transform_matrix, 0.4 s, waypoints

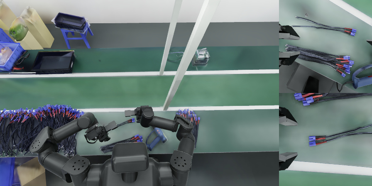R 411 -36 117, 5 20 -98, 99 11 8, 61. L 239 187 216, 8 -16 -98, -89 -46 1, 27. Camera 29 -38 1274, 47 -2 -88, -3 -100 1
right matrix: -0.119 0.991 0.055 0.411 0.975 0.106 0.197 -0.036 0.190 0.077 -0.979 0.117; gripper: 0.061
left matrix: 0.459 -0.885 0.076 0.239 -0.870 -0.465 -0.162 0.187 0.179 0.008 -0.984 0.216; gripper: 0.027

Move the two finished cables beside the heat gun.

right matrix: -0.219 0.976 0.018 0.417 0.973 0.217 0.072 -0.012 0.066 0.033 -0.997 0.098; gripper: 0.056
left matrix: 0.458 -0.885 0.086 0.240 -0.871 -0.466 -0.156 0.189 0.178 -0.003 -0.984 0.218
